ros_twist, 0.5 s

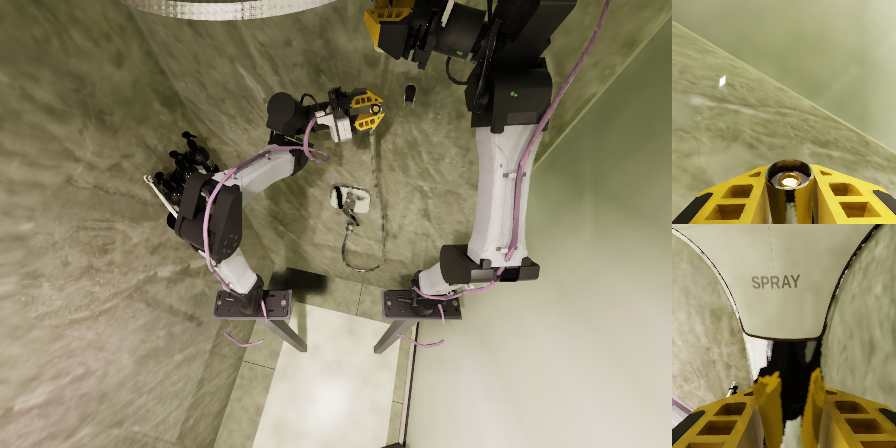R 246 -65 625, 34 94 10, 90 -35 26, 28. L 296 -90 414, -8 -96 27, -50 -19 -84, 22. Camera -195 -18 856, 46 2 -89, 1 -100 -2

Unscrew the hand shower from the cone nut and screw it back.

right_twist: {linear: {x: 0.001, y: 0.000, z: 0.001}, angular: {x: 0.00, y: 0.00, z: 0.00}}
right_gripper: {position: 0.000}
left_twist: {linear: {x: 0.001, y: 0.000, z: 0.000}, angular: {x: 0.00, y: -0.01, z: 0.01}}
left_gripper: {position: 0.000}
